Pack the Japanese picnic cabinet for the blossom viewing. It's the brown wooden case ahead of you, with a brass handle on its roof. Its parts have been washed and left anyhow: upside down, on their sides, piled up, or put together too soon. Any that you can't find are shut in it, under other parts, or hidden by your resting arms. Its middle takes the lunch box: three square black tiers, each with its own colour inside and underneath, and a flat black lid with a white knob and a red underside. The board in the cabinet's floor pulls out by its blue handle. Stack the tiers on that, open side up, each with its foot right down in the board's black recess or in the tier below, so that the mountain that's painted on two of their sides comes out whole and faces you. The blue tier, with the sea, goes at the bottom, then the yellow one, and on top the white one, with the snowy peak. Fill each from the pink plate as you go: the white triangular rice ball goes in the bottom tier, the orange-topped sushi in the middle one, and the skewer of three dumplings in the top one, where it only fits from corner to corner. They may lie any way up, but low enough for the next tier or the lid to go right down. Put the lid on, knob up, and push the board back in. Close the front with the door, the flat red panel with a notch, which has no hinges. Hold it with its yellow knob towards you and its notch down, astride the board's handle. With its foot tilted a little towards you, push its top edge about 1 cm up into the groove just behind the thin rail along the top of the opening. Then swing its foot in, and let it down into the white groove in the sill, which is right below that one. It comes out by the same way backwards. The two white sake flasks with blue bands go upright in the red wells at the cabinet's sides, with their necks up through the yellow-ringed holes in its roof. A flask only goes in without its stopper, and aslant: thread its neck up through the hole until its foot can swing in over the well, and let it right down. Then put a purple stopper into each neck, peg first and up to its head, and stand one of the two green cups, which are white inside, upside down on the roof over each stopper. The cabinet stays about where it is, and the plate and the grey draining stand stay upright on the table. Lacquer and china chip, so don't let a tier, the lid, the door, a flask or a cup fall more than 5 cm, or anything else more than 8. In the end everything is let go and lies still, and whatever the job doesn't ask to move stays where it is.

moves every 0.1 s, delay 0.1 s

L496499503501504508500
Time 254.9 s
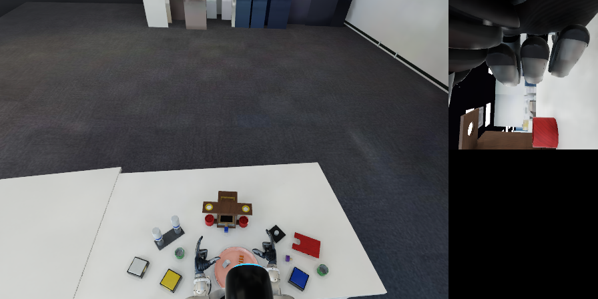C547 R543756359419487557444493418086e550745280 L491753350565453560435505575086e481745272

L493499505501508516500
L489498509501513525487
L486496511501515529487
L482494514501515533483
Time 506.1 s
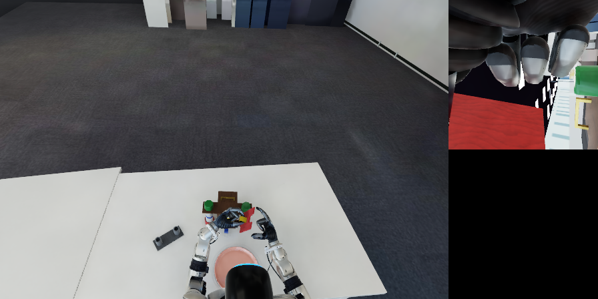C547 R534716361405472512481523404083e575735292 L523711362592474471523477594017e477739308

R532488497 L503503498520495529490
R524486495 L501504501522494530490
R518488496 L499505502524493530490
R512494499 L498506504525493528490
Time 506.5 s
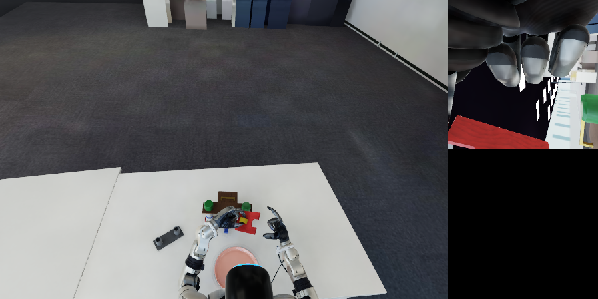C547 R544712360405472512481523405083e579732290 L523712361596515475529464589017e470735312

R507498500 L498506505527494527490
R504500501 L499507507528495526490
R504501501 L499509507529496526490
R504501501 L499511508530499525490
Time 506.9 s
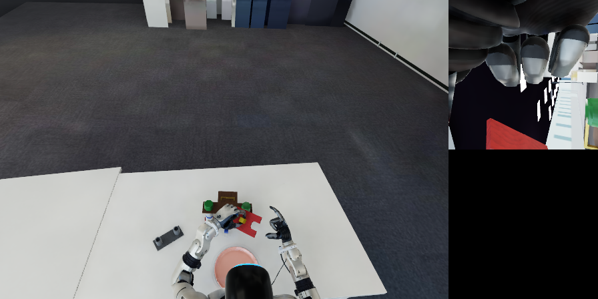C547 R546711360405471512481523405083e580731289 L523715363585552491539450577017e465731314

R504501502 L499514509531500525490
R502501502 L497517510530501525490
R502501501 L494519511530501525490
L490518510530503525490
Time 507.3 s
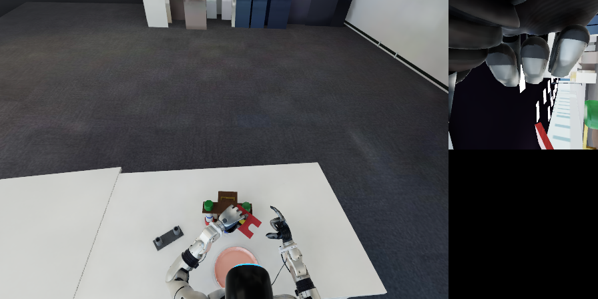C547 R546711360405472513480523405083e581731289 L523721365564576512558442557017e461728315

L488518510530504525490
L486517509530505525490
L485517508529506526490
L482517507529508526490
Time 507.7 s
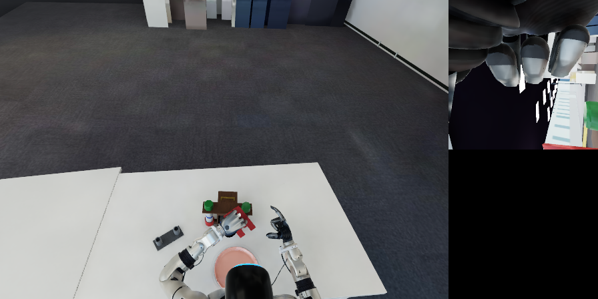C547 R546711360405472513480522405083e581731289 L520728366539584537580449532017e457725314

L481517507528509526490
L479518506527510526490
L478520505525511527490
L478524505522512525490
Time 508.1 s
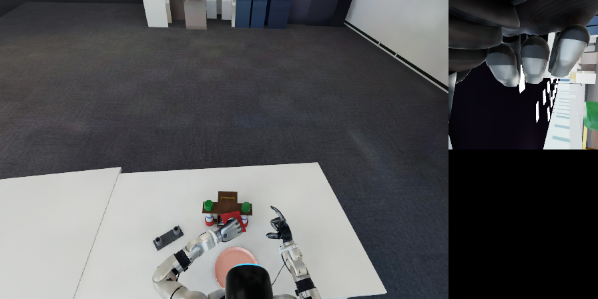C547 R546711360405472513480522405083e581731289 L514736367519579559596472507017e452722313

L479527505519512523490
L484523507513508516490
L488518508509504510490
L493512510505501504490e501495505
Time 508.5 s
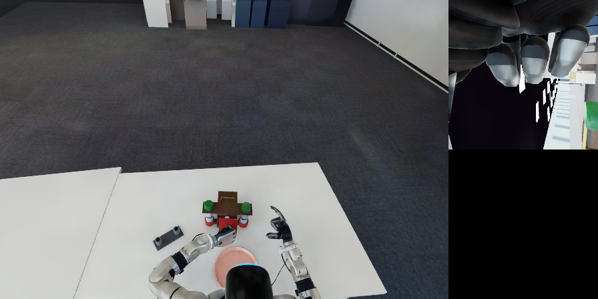C547 R546711360405472513480522405083e581731289 L509746367509571570599498489017e450720311

L495510511503499501490e502494507
L496508512
L496509511501497498490
L496506512502498499490
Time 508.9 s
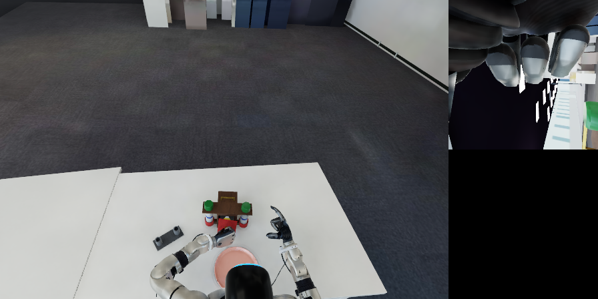C547 R546711360405472513480522405083e581731289 L508751368508570571599501487017e451719313

L496504512503498499490e504496507
L495504511502498499490e503494507
L496503510502498499490
L496503509501497499490
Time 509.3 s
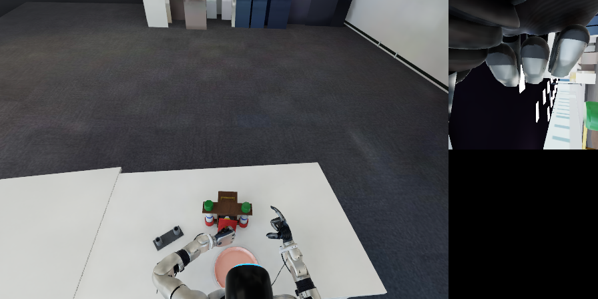C547 R546711360405472513480522405083e581731289 L508755370508569572599502486017e453719315

L497499509502498498490
L497495509502498498490
L496494508502498499490e500494504
L497494507502498499490e500494504
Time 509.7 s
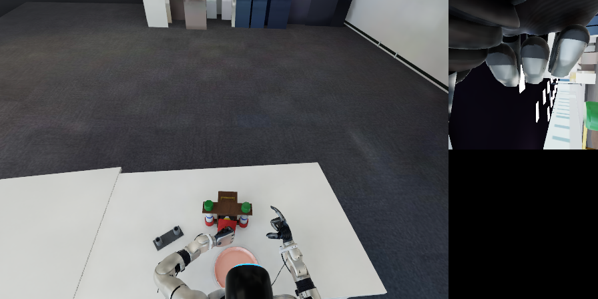C547 R546711360405472513480522405083e581731289 L508757371508570571599502486017e454720316

L497494506502497498490
L496495506502497498490
L496493507502497498490
L497495506
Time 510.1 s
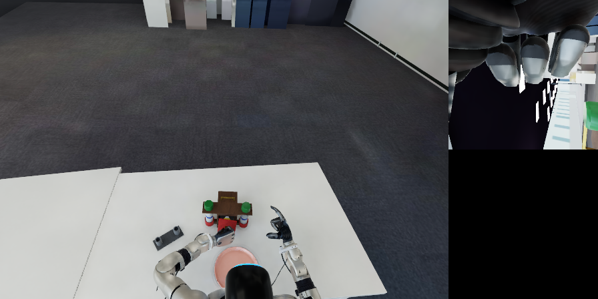C547 R546711360405472513480522405083e581731289 L508756371508569572599502487017e454719316

L498497504
L499498502
hold
hold
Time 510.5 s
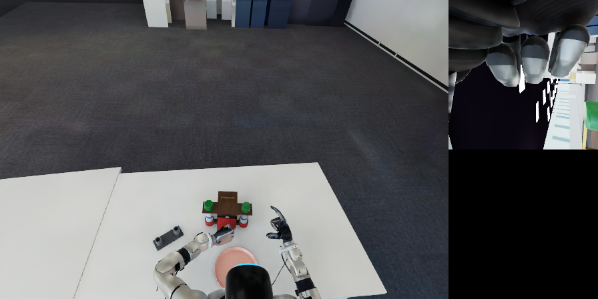C547 R546711360405472513480522405084e581731289 L507755373508568573599501489017e454719316

hold
L501502501
L502504502500499500490
L502506504
L503507504500498499490
L501506505
L501504506e506494508
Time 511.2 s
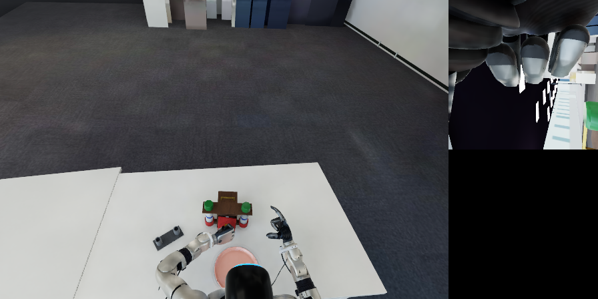C547 R546711360405472513480522405084e581731289 L508757374507568573600499491017e456719317

L500503505e505491509
L500503502
L500500500
L500500500
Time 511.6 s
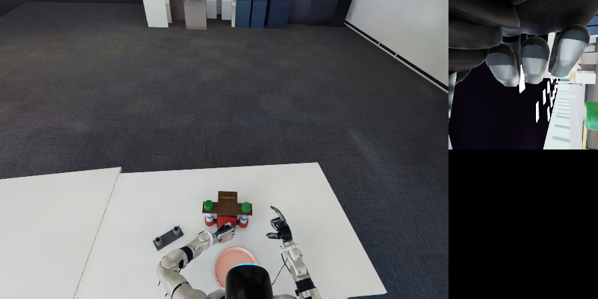C547 R546711360405472513480522405084e581731289 L508757376507568573600499491017e457718319

hold
hold
hold
L500501497
L500500494500501500490
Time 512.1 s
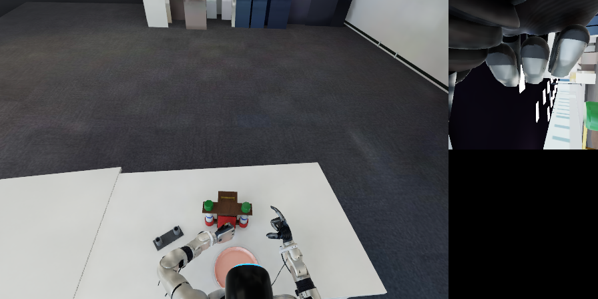C547 R546711360405472513480522405084e581731289 L508757376507568573600499491017e457718319

L501500494
L501502496
L500504498
L500504501
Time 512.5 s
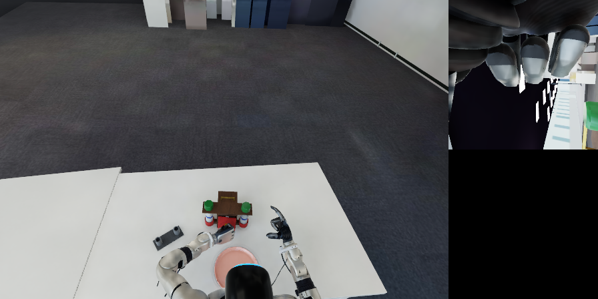C547 R546711360405472513480522405084e581731289 L508757374508568573600498491017e456717319

L501504505e506497506
L501503505e505496506
L499503502
L499503499
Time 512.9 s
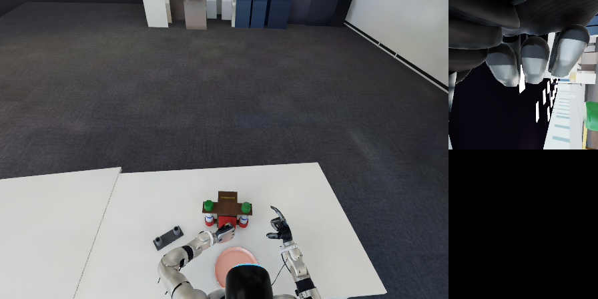C547 R546711360405472513480522405084e581731289 L508758376508568573600499490017e457717320

L499501500
L497501501
L497501501
L498500500
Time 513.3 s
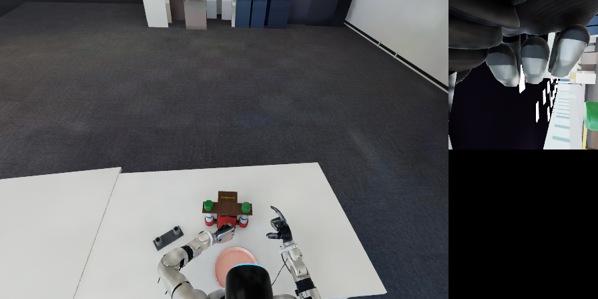C547 R546711360405472513480522405084e581731289 L508758376508568573600499490017e457717320

L499500501500498500490
L500500502500496500490
L501500503500495500490
L502500503500494499490
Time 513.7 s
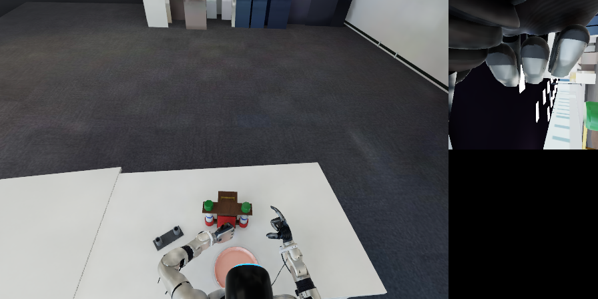C547 R546711360405472513480522405084e581731289 L508758376506568573600499493017e458717320

L502500504500496499490
L502500506
L501500504
L500500503
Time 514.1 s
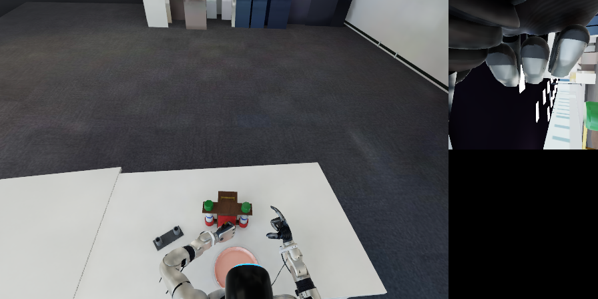C547 R546711360405472513480522405084e581731289 L508758378503568573600498497017e459718321

hold
hold
hold
hold
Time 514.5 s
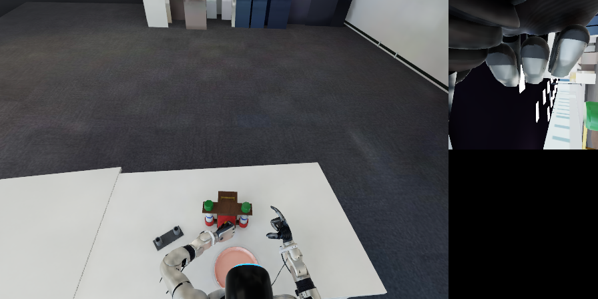C547 R546711360405472513480522405084e581731289 L508758378503568573600498497017e459718321

L500497500
L500495501
L500494501
L500494501500500501490
L500494500
